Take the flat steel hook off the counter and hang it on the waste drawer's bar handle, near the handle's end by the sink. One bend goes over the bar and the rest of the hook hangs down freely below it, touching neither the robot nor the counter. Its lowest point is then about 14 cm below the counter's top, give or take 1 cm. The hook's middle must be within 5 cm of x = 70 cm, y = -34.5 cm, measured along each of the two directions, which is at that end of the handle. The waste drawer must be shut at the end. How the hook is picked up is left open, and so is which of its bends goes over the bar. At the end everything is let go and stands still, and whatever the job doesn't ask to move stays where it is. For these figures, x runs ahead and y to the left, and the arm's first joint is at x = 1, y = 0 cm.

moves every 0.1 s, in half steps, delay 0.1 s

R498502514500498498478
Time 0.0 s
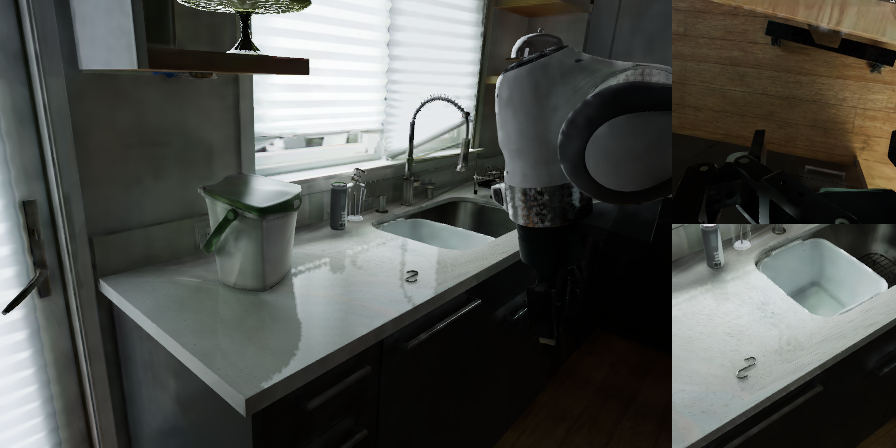C517 R577575379527596504439520423089e652488304

R493506527500496498478
R487512562497488494481
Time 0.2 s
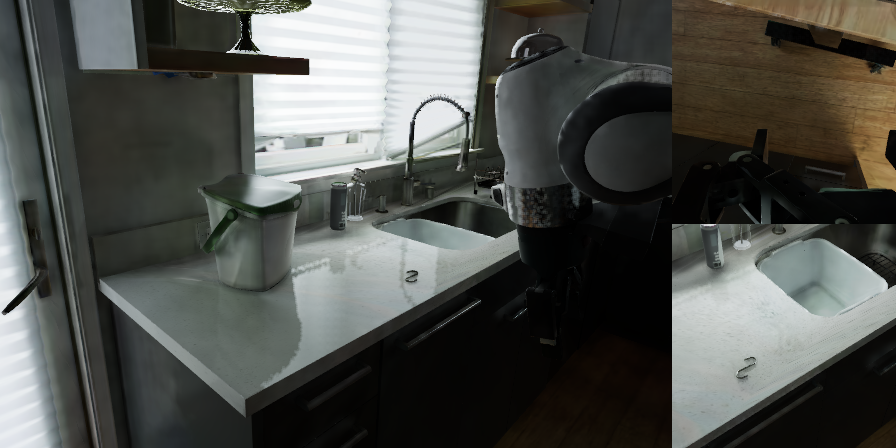C517 R577576379528596503439520423081e651488305

R478514595497482492491
R471520634495474489500
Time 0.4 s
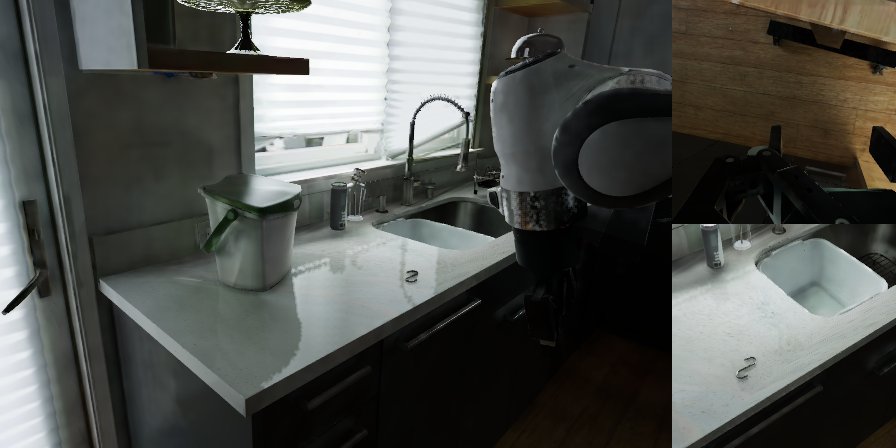C517 R576577381528596504442521421067e650487307

R464526661492470485500
R460530678490464481500
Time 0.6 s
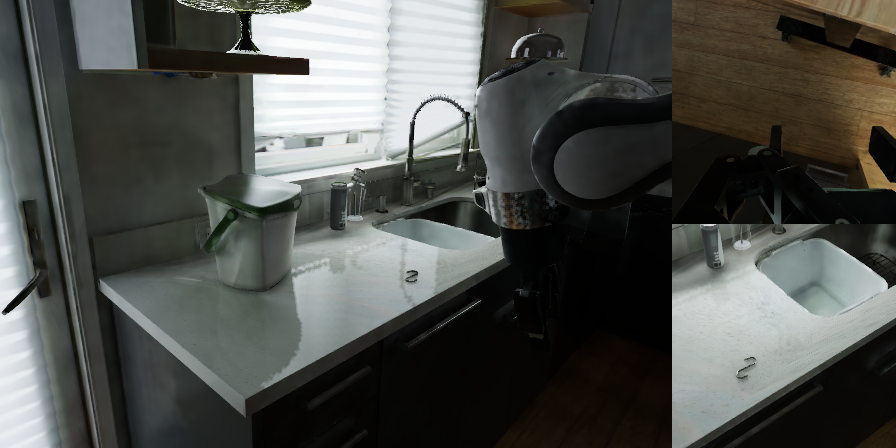C517 R575578389530595506447522418067e645484312

R454534684490460479500
R450534687488456479500
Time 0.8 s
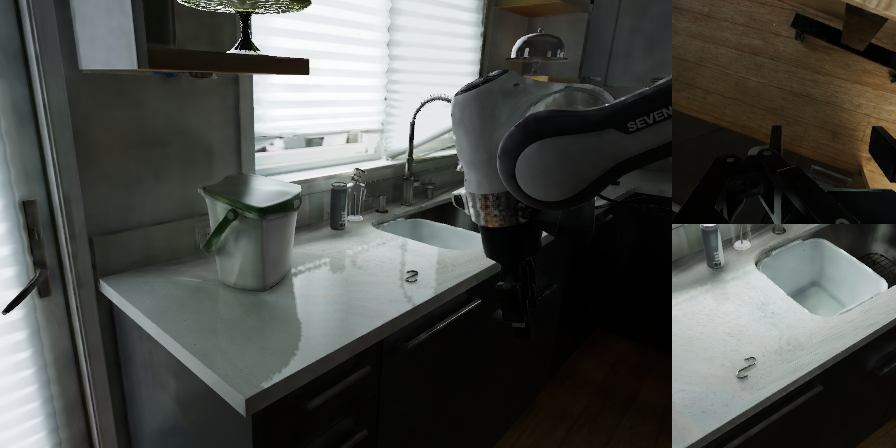C517 R573580401534594507456523413067e637482321

R448532687488456479500
R447530687490454479500
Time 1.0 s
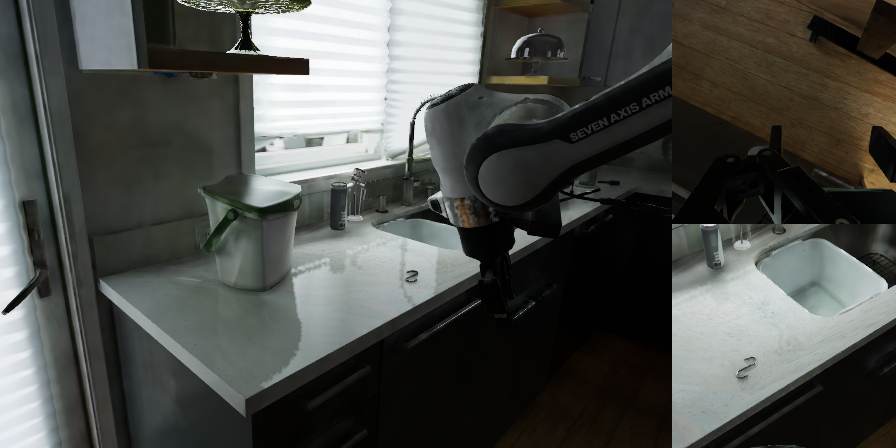C517 R570583413538592509467522408067e629481331

R447528687490452479500
R445526687490452479500
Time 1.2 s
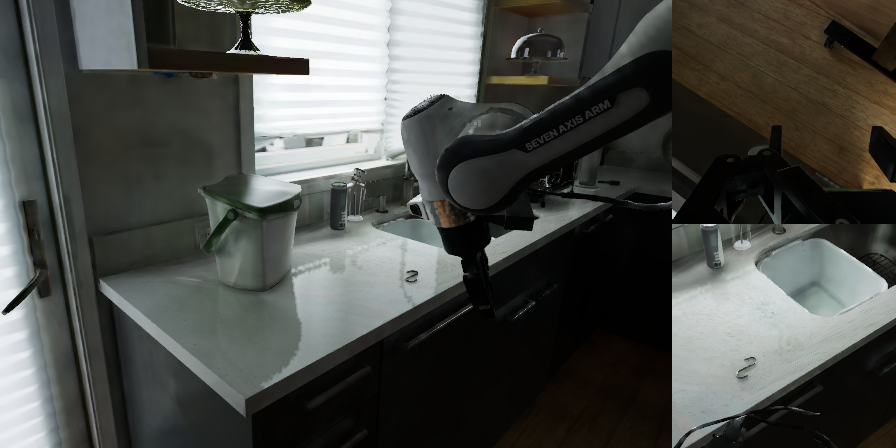C517 R567585426542590511479521405067e621482341

R445524687490452479500
R445522687492452479500
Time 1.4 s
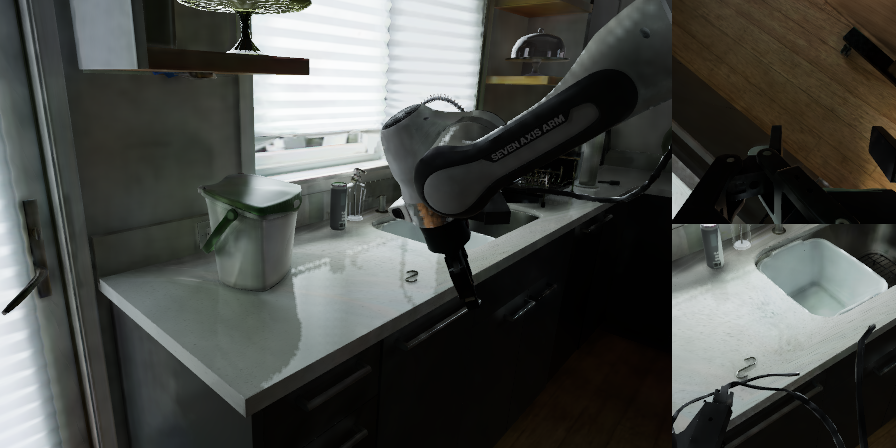C517 R564588438544588514492520402067e615485350

R447520687492450479500
R448516685492450479500
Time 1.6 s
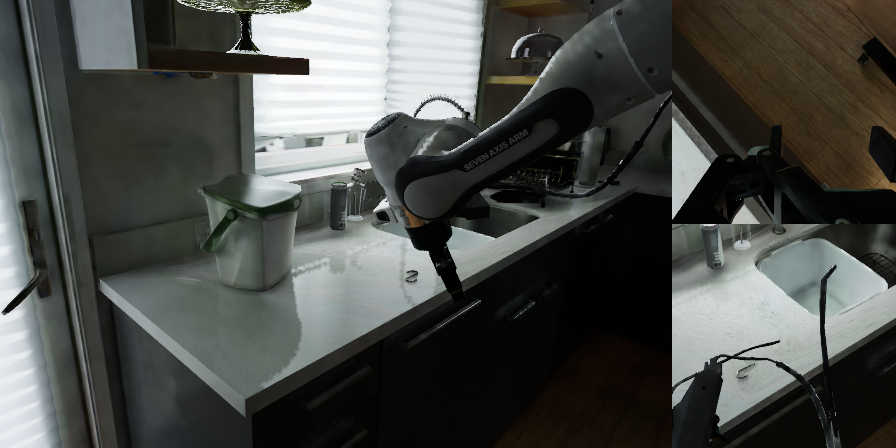C517 R560590450547587518505518402067e609489359

R448514685489450477500
R448514685491450477500
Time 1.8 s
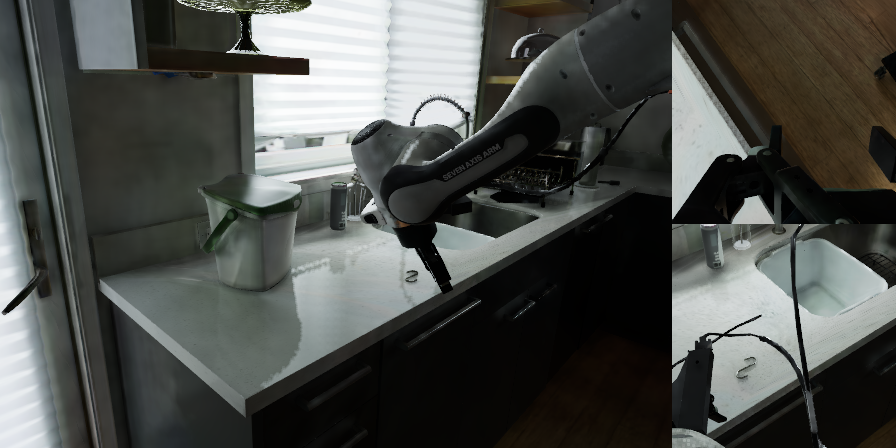C517 R557591463548585523519516403067e604494366

R448516687491452477500
R452518682492452479500
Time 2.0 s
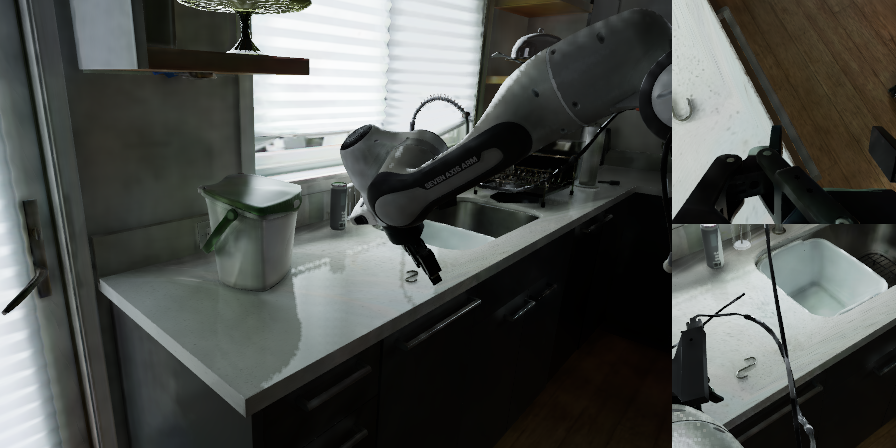C517 R553593475549583528532513406067e599501373

R455518676492452479500
R465518657494458481500
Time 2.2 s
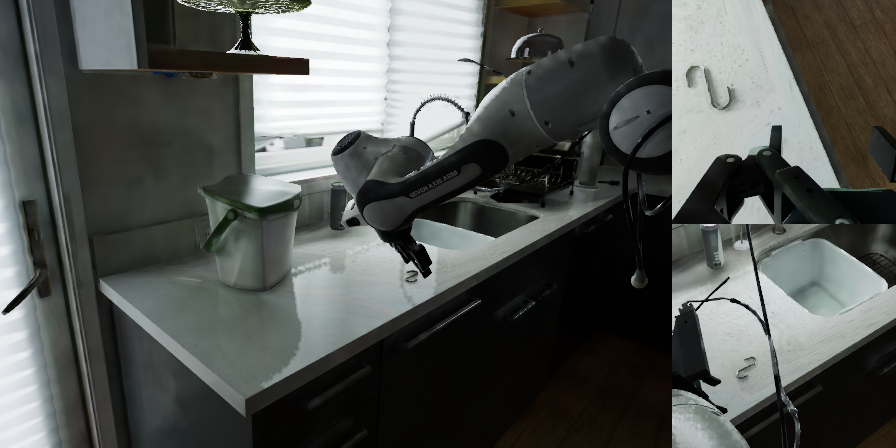C517 R550595487549581532544509411067e595508379

R471518638496462482500
R482518609496468486500
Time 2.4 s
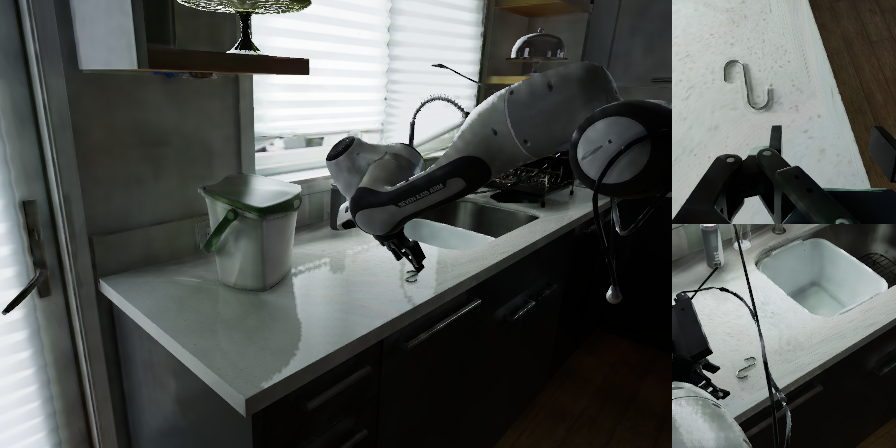C517 R547597497549579536554505416067e592516385

R490516588499474490500
R495510565499480494500
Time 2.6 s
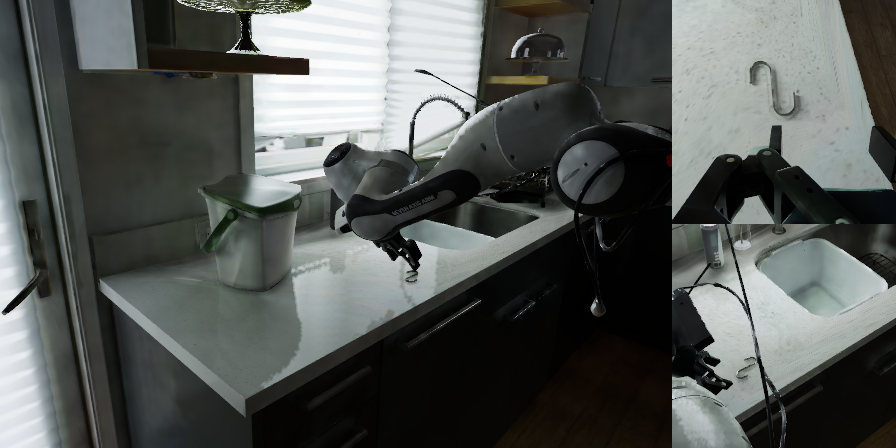C517 R546599503549578538560501420067e590522388

R500504550502484496500
R498496538502488498500
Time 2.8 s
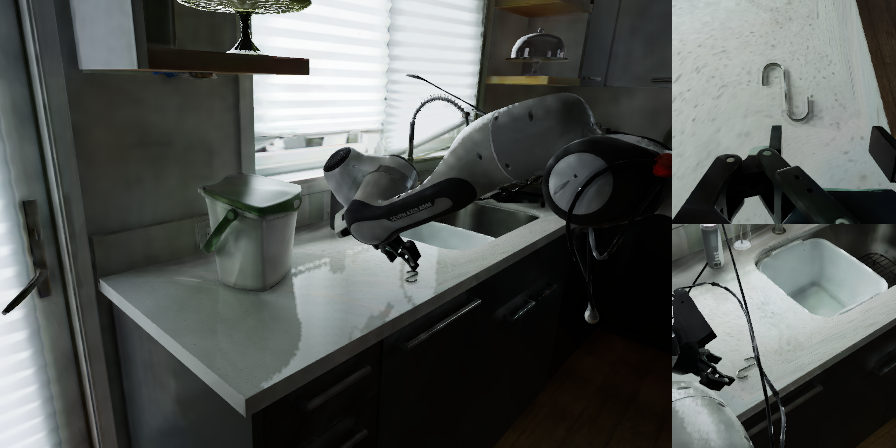C517 R546601507549578540563500423067e590525390

R497492528504492498500
R497490525504494500500
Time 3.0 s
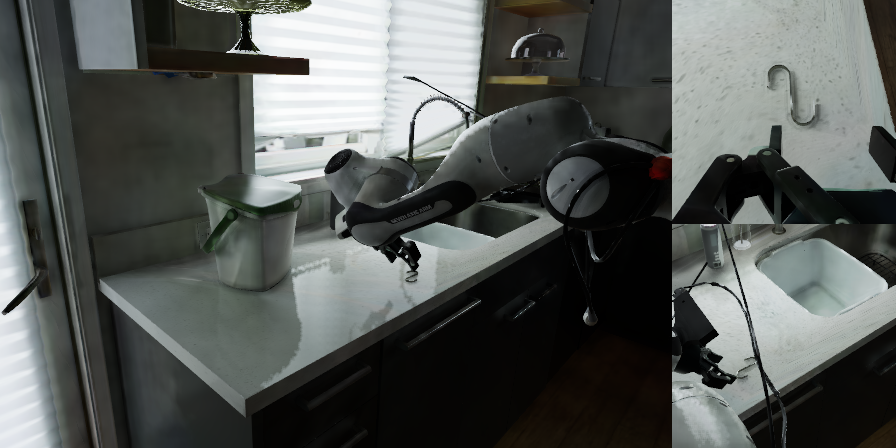C517 R547602508549577540565499424067e590526390

R496490521504494500500
R496490521502494500500
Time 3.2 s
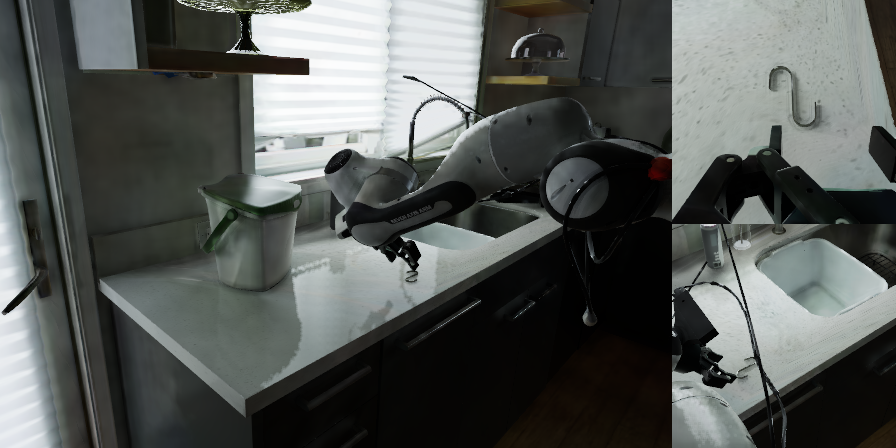C517 R546601508549577541565499424067e589526390

R498490520
R500494516
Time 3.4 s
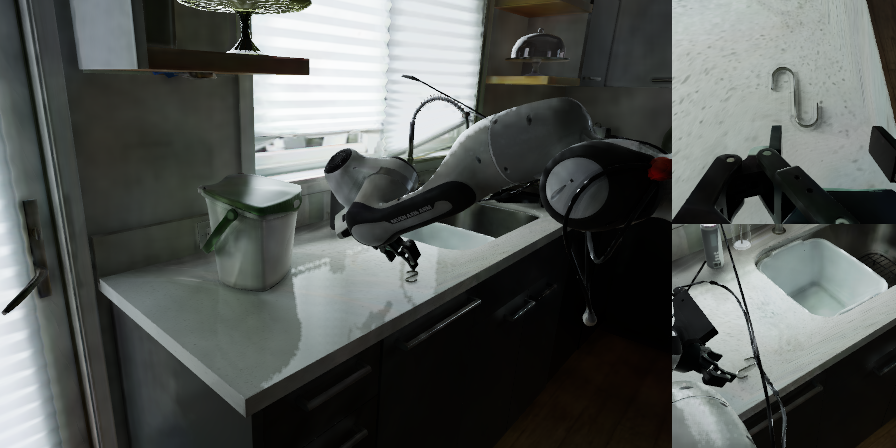C517 R546601509548577541566499425067e589526390

R501498512
R501500508
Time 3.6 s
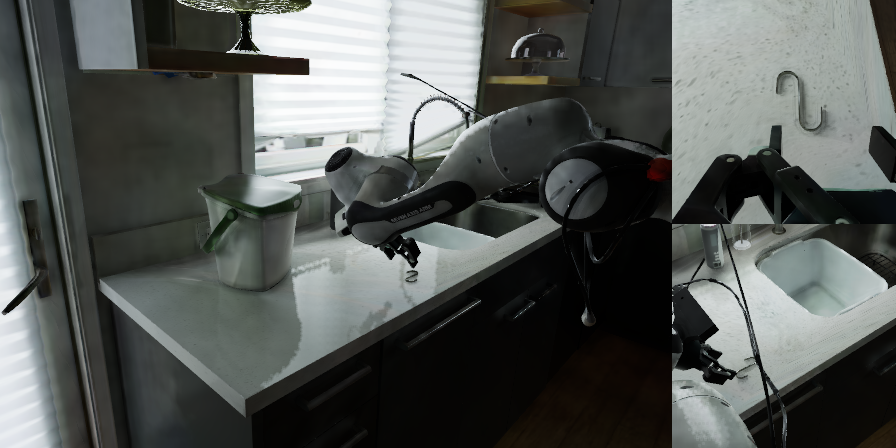C517 R546600510548577542566500425067e590526391

hold
hold
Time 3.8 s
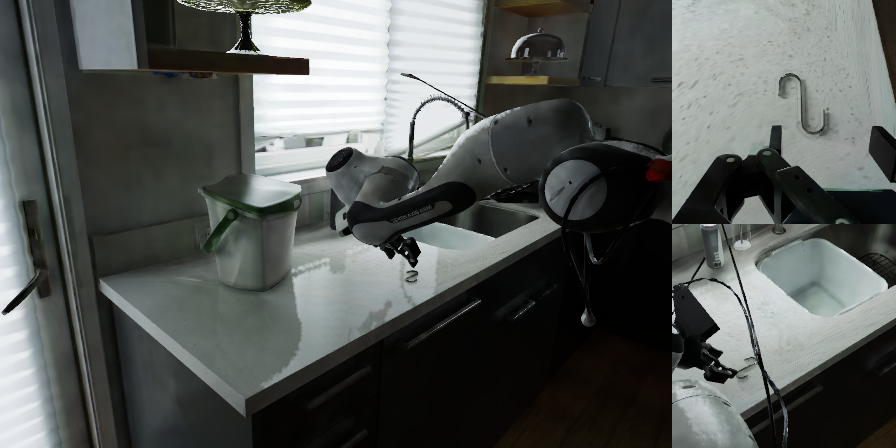C517 R546600511548577543567500426067e590527391

hold
hold
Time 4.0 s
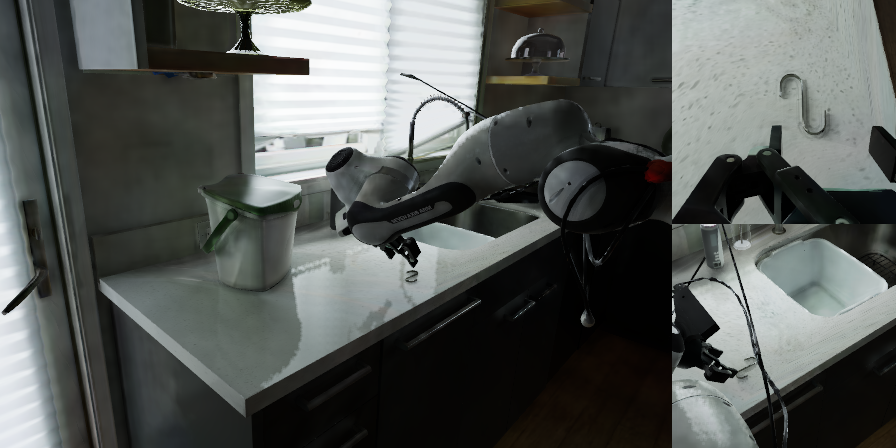C517 R546600511548577543567500426067e590527391

hold
R507504507500500500482
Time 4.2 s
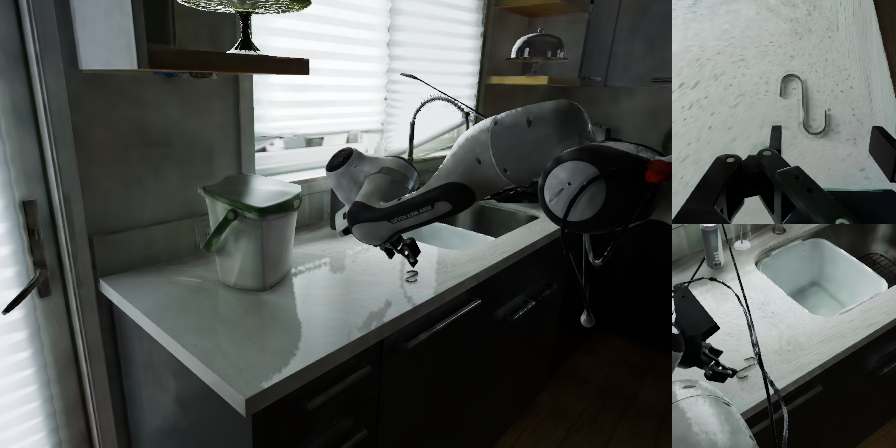C517 R546600511548577543567500426067e590527391

R516508518500500500482
R525516529500500500485
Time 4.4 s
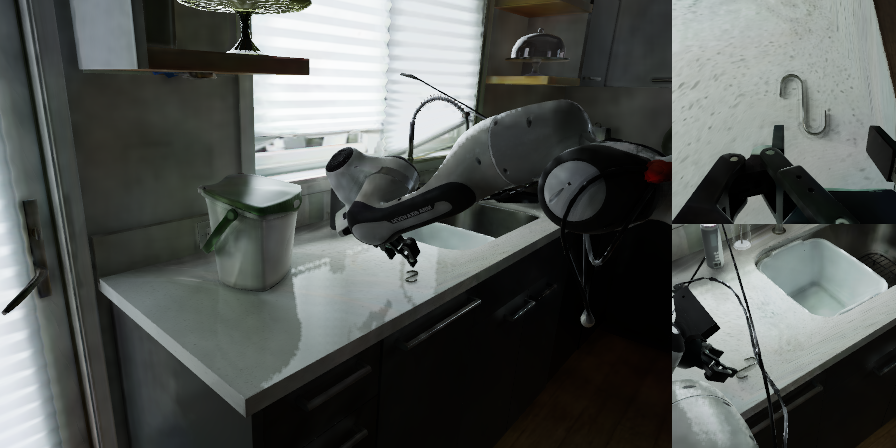C517 R546600511548577543567500426059e590527391

R533522541500498500495
R533530543
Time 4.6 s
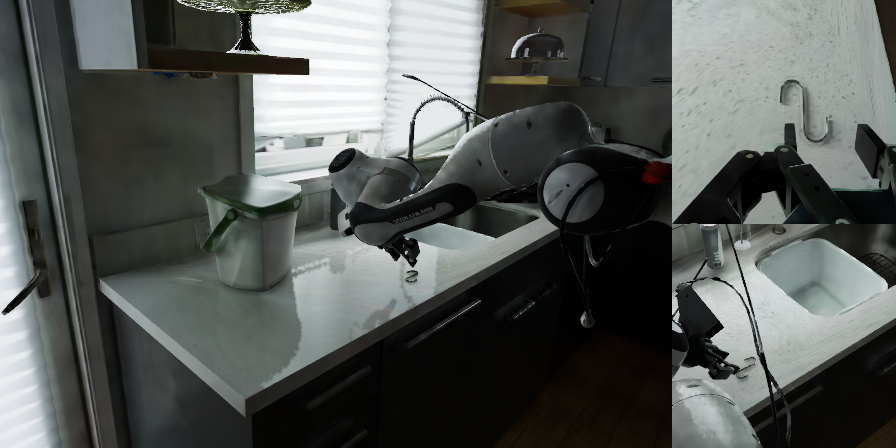C517 R548601513548577543567500426049e590528392

R531536541
R519546528
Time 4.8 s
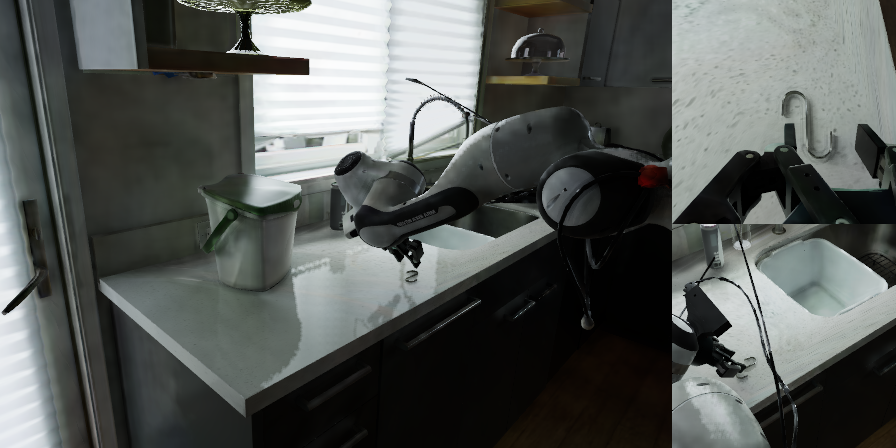C517 R551604516548577543567500426049e591530394

R510552519
R501542510
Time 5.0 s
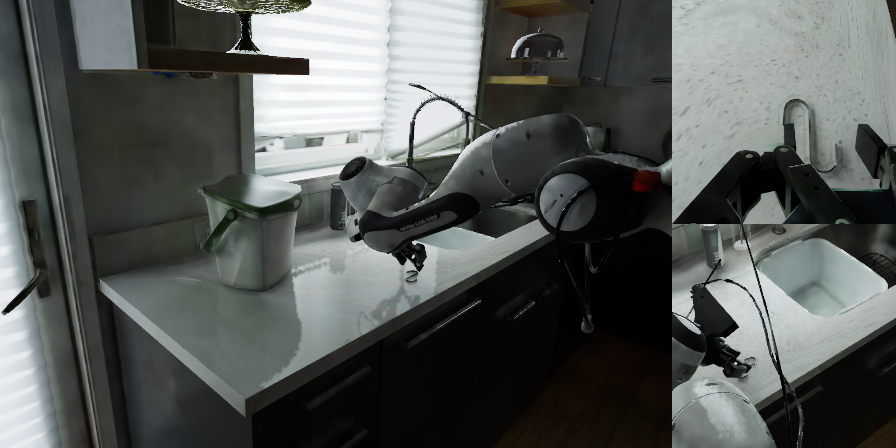C517 R553607518547577543567499426049e592532395

R498530504
R498516502
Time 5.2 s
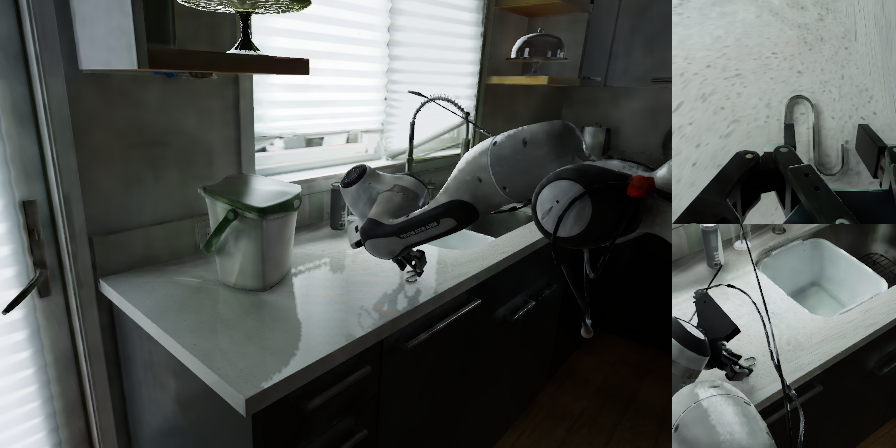C517 R553611519547577543568499427049e591534396

R498508502
R500506502
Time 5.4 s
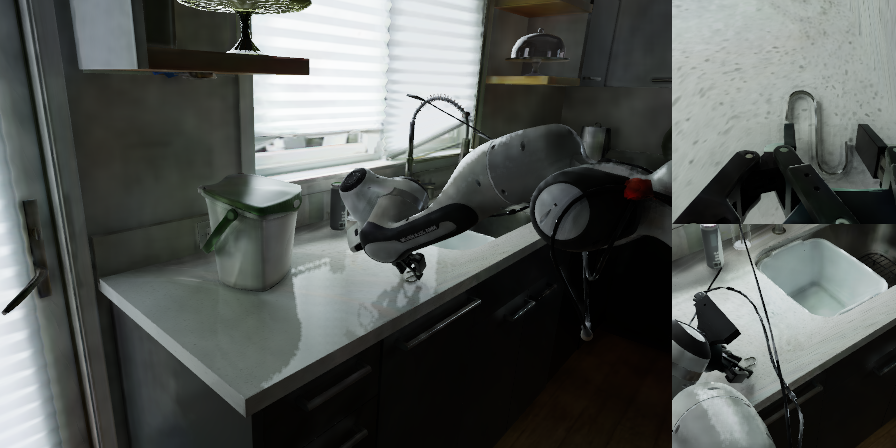C517 R553612519547577543568499427049e591534396

R502508500
R504510498
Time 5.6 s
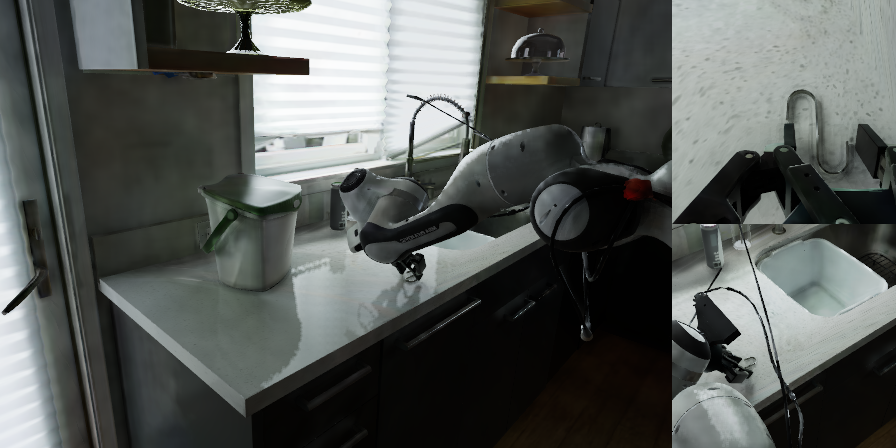C517 R553613519547577543568499427049e591535396

R508512495
R509512493
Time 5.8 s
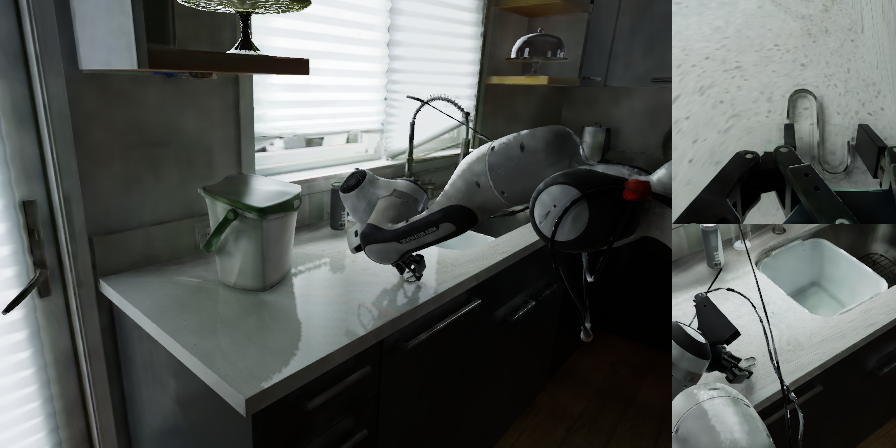C517 R553613519547577543569499427049e591535396

R511514489
R509510489
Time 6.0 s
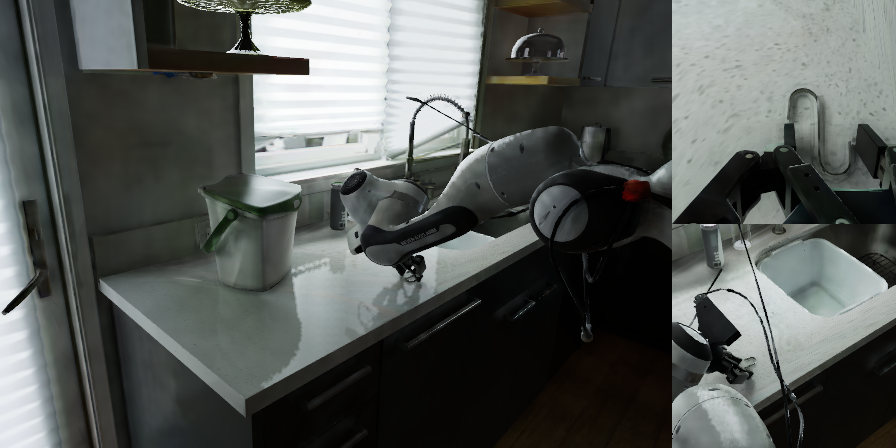C517 R553614519547577543569498428049e591535396

R509510487
R509510487502504502495
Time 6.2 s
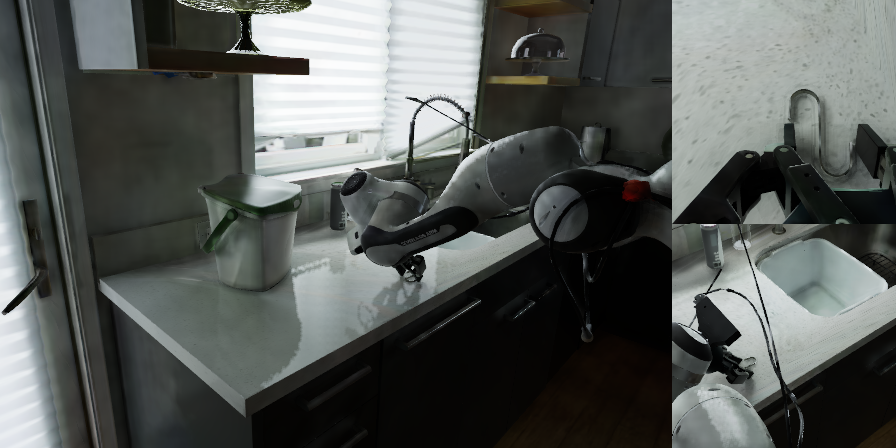C517 R553614520547577543569499428049e591535396

R509510487502504502495
R510510485502504502489
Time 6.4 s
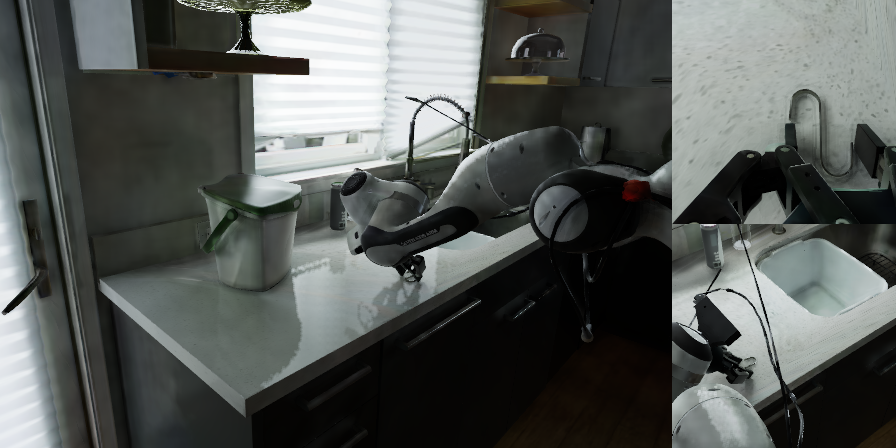C517 R553614520547577544569499428046e591535396

R512510483502506502493
R512510483500504500460
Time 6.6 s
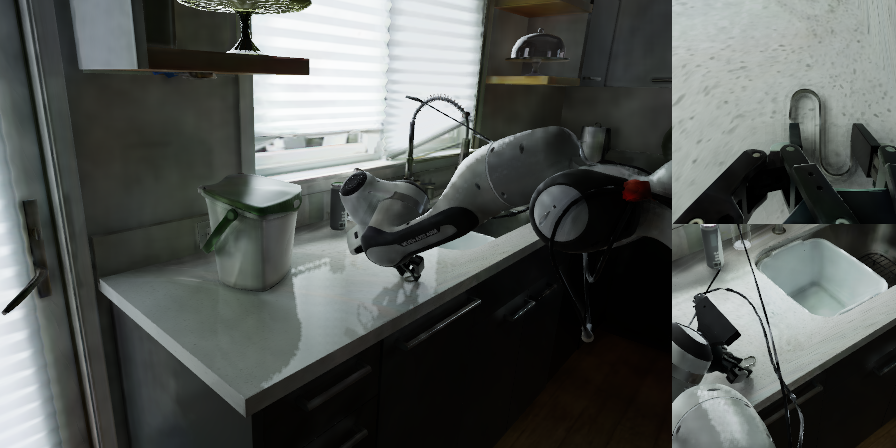C517 R553614520547577544569500428042e591535396

R514510480498504500464
R512510483498504500467
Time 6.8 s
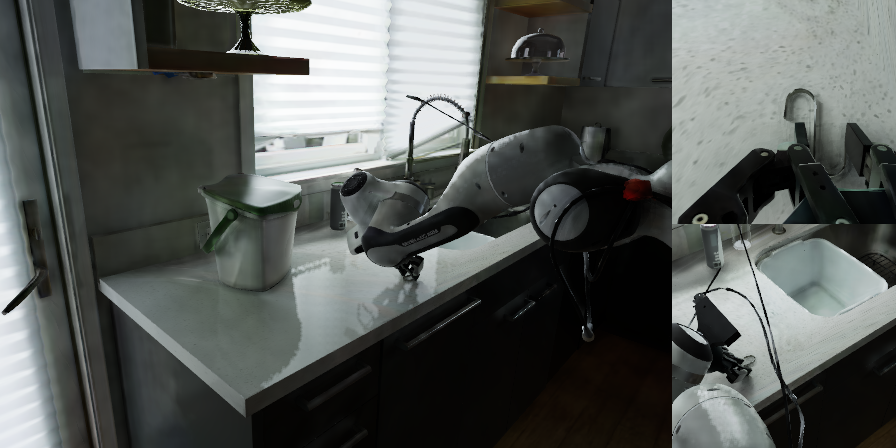C517 R553613520547576545569500428029e591534396

R510512483498504500476
R508512485498504500476
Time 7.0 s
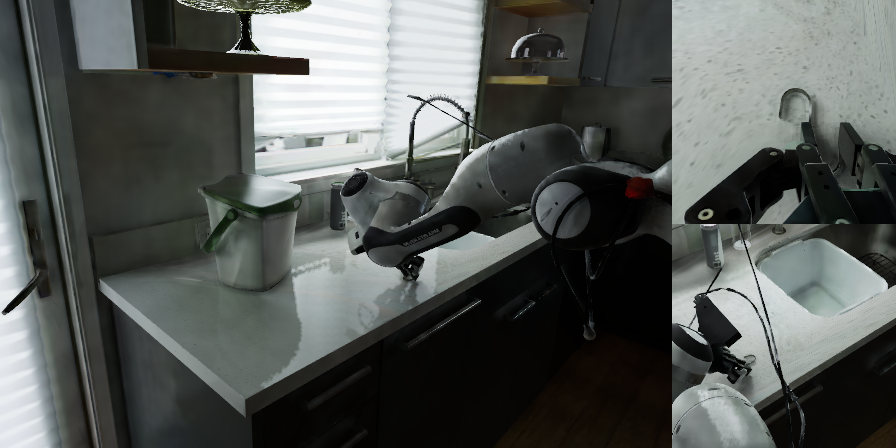C517 R554613520547576545569501427024e592533396

R505512487498502500476
R503512490
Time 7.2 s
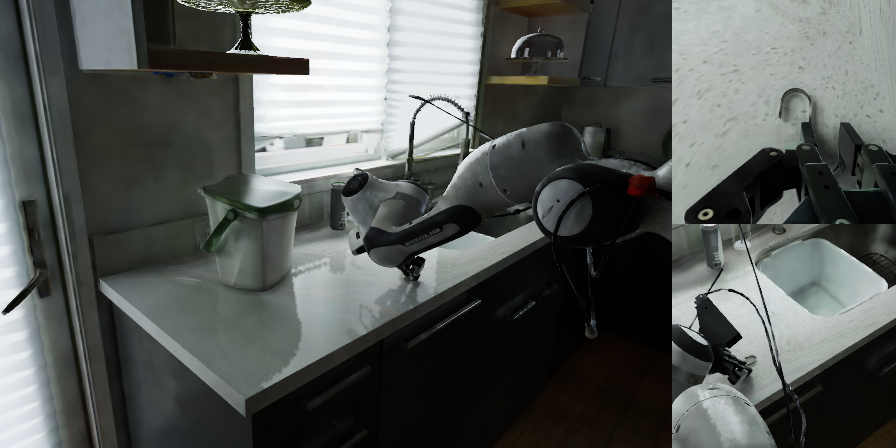C517 R554613519547576545568501427024e592533396

R503512492
R501512492
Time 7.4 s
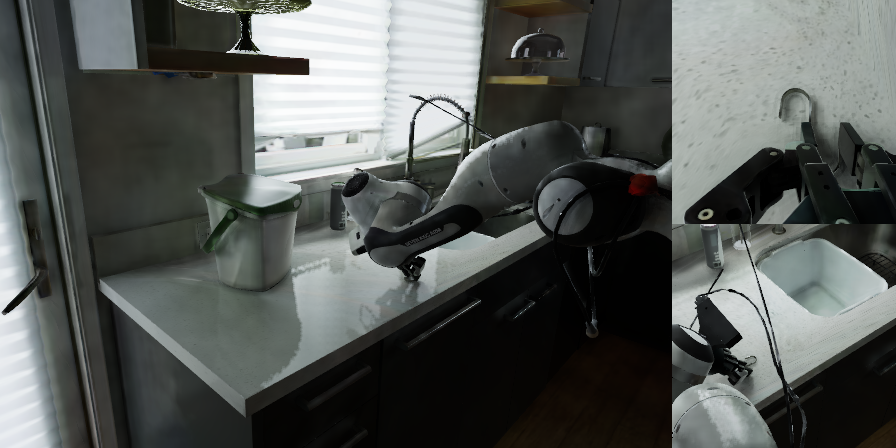C517 R554613519547576545568501427024e592532396

R501512492
R501512492
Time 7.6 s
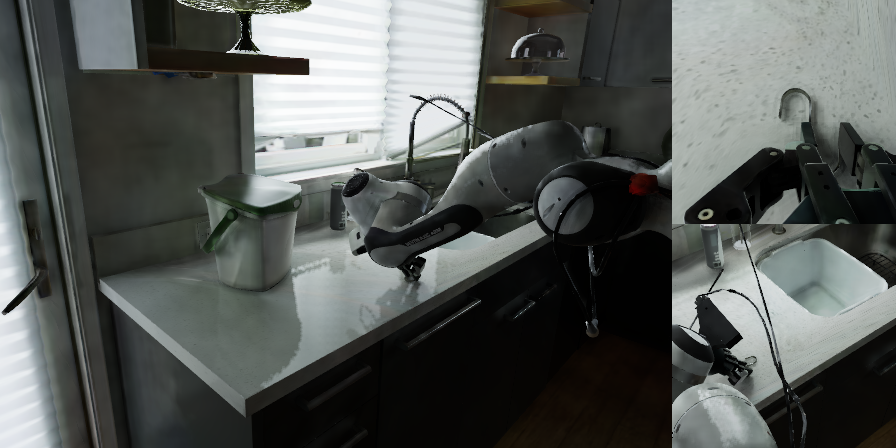C517 R554613519547576545568501427024e592532395

R501496492
R501480492
R509458489503498494490
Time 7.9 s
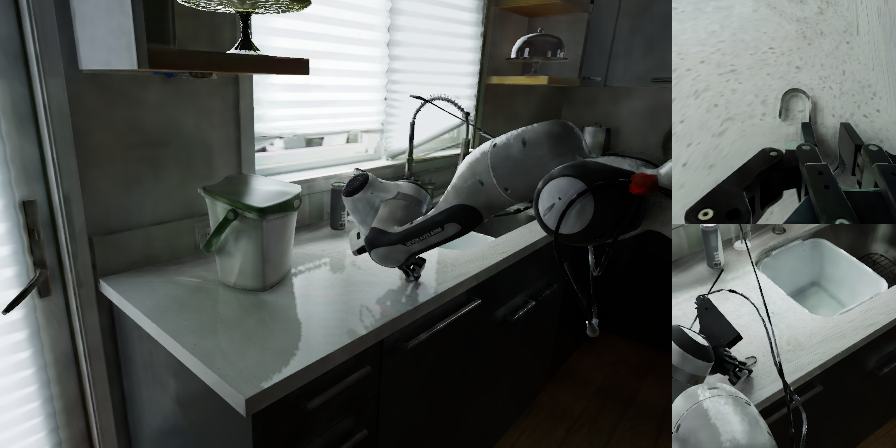C517 R554613519547576545568501427024e592532395

R515438488508494485490
R542420477519488472490
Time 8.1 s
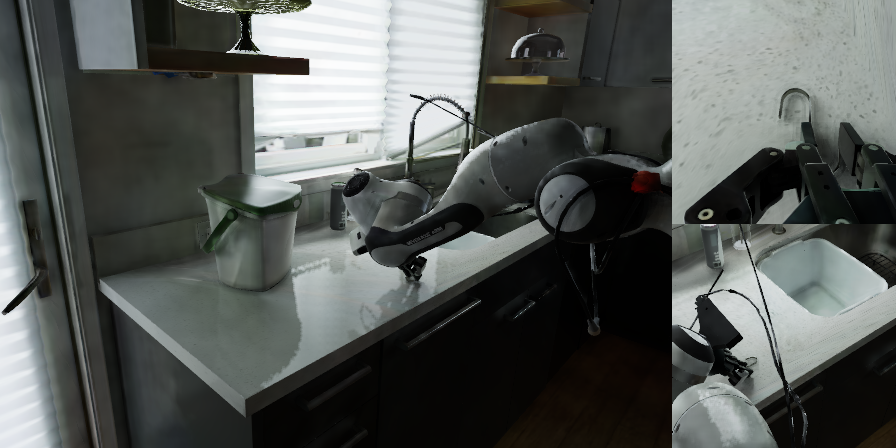C517 R555612518548575545569500427024e592530395

R562410465528482463490
R597414447535476452490
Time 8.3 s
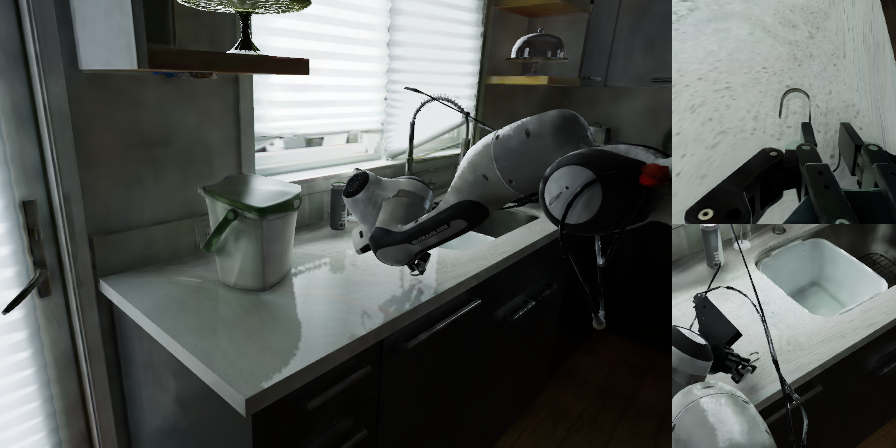C517 R558607518552569550571498429024e592526393

R623420430538472445490
R642436420540468441490
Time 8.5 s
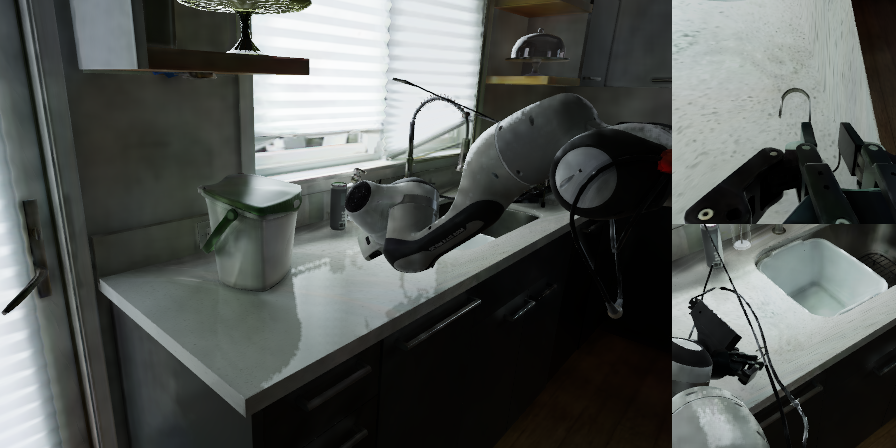C517 R565602516557557559574495433024e593519388

R647450415542468441490
R642470418542466441490
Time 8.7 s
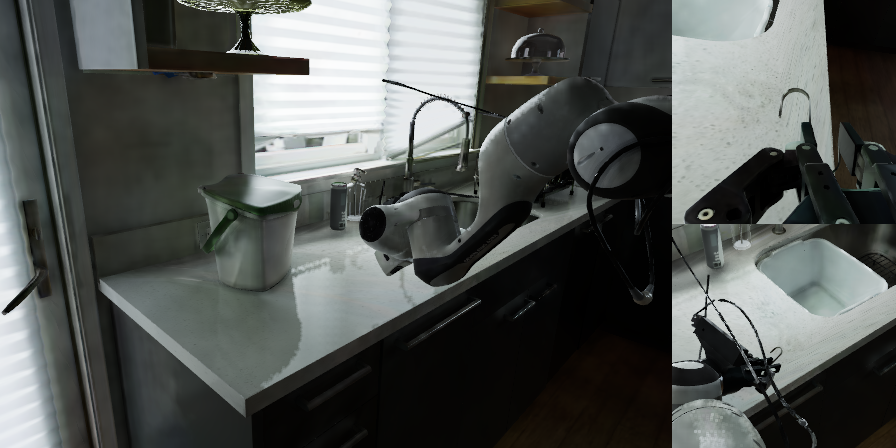C517 R576598512560540569578490438024e594511382

R633480427542466441490
R614494443545466439490
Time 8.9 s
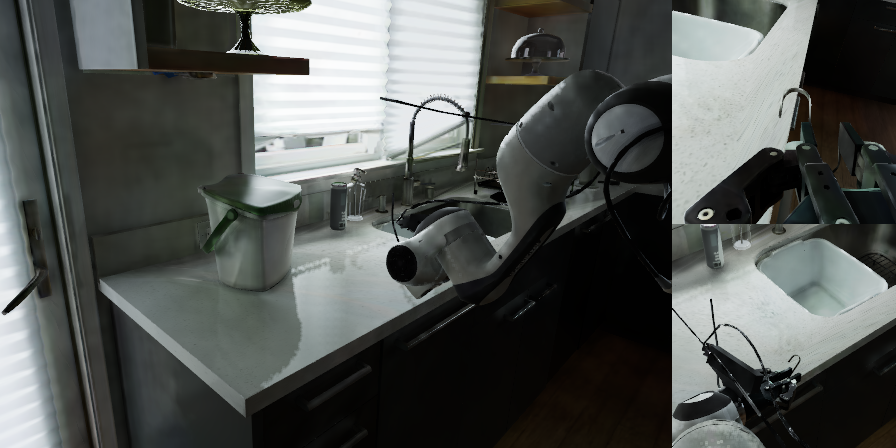C517 R588599506559523577581483444024e596506378

R596502461547466438490
R571522484549464438490
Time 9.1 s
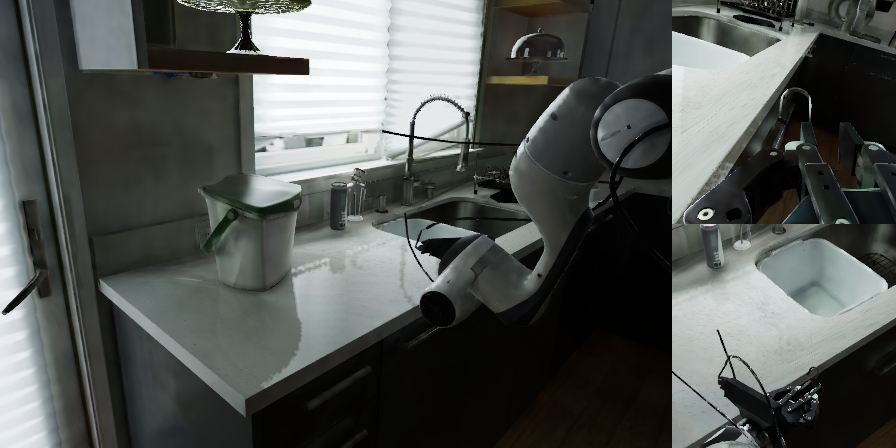C517 R600601501555507583582475448024e596505377

R549540505551462436490
R518564532553462436490
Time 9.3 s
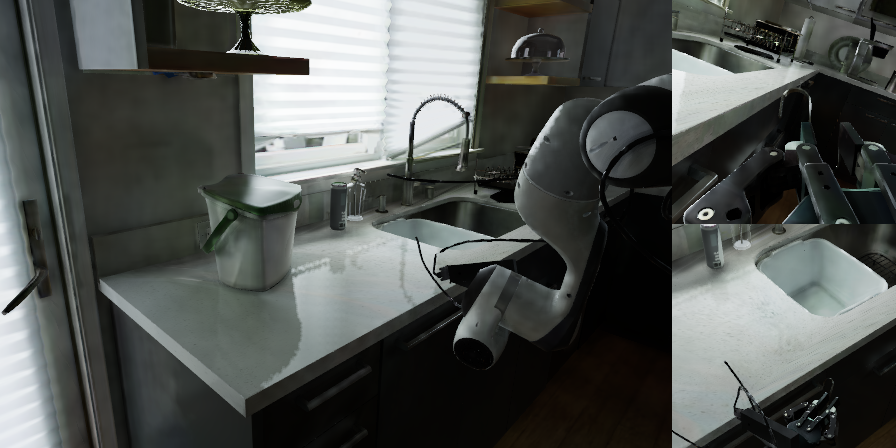C517 R609604497548491587581467452024e593509379

R492584551553460436490
R459586567550462444490
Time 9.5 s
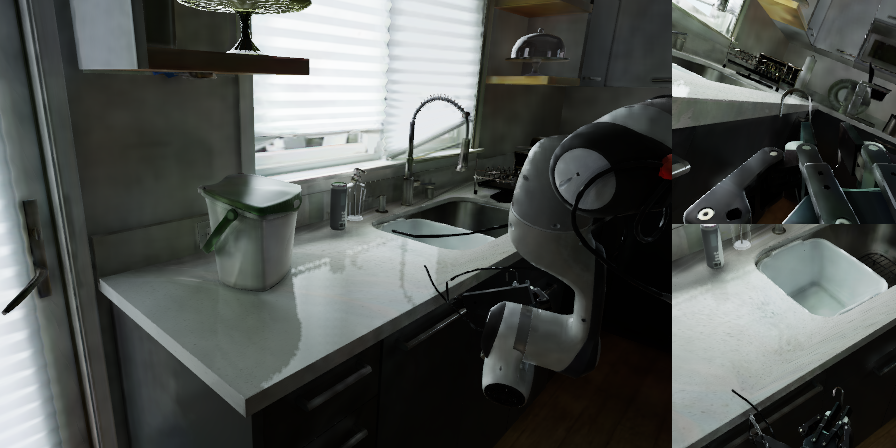C517 R615610496539476589579459455024e588518384

R436584578545466451490
R424564577538472464490
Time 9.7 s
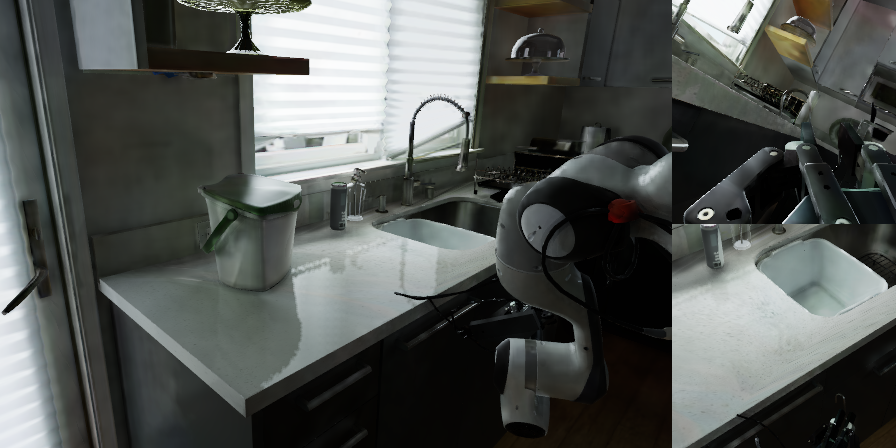C517 R616617498527464589577452457024e583533389

R422544573533476472490
R430520562526482481490
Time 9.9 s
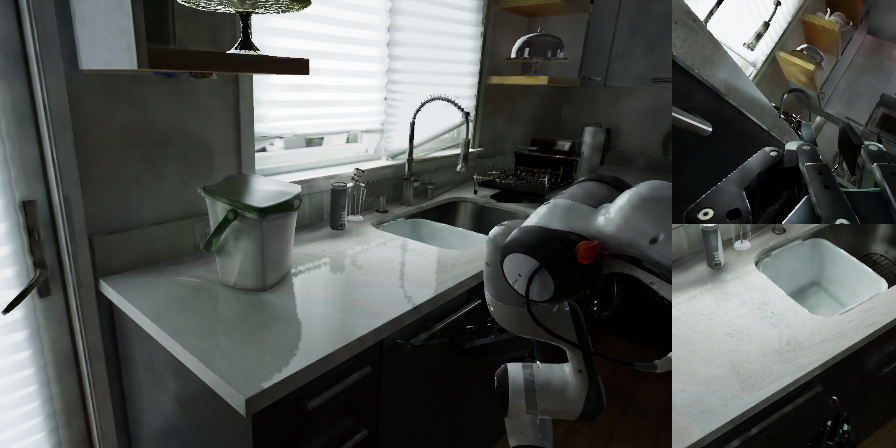C517 R614624502518456588575448459024e580546392

R440504553523488485490
R450492542519492490490
